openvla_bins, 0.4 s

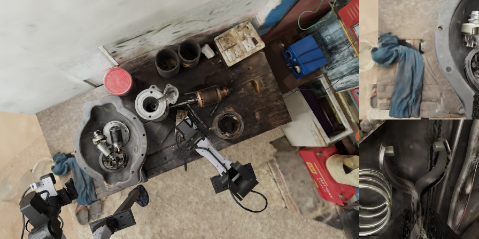R 92 56 1379, 14 -17 98, 68 -70 -22, 18. L -451 249 1072, -17 -40 90, 94 -34 2, 93. Camera 1404, 0 -5 -100

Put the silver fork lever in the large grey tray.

128 128 129 128 128 128 49 128 128 128 128 128 128 253
